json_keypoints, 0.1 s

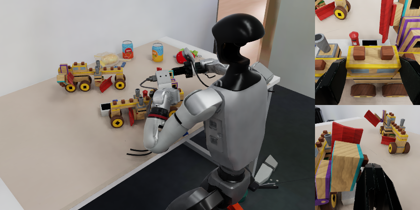R 384 -79 133, 60 78 -16, 79 -61 1, 0. L 306 42 116, 82 -39 -43, -42 -91 1, 63. Camera -525 738 754, 65 -54 -54, -64 -77 -1
{"right": {"points": [311.4, -173.3, 152.6, 375.7, -73.3, 133.4, 391.5, -85.4, 133.6]}, "left": {"points": [207.6, 88.5, 167.8, 288.1, 4.5, 116.9, 323.2, 80.0, 115.8]}}

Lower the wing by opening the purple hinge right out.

{"right": {"points": [304.9, -169.7, 163.3, 368.4, -68.7, 147.2, 384.4, -80.7, 147.2]}, "left": {"points": [207.7, 88.7, 167.8, 290.9, 10.7, 116.8, 320.3, 73.8, 115.9]}}
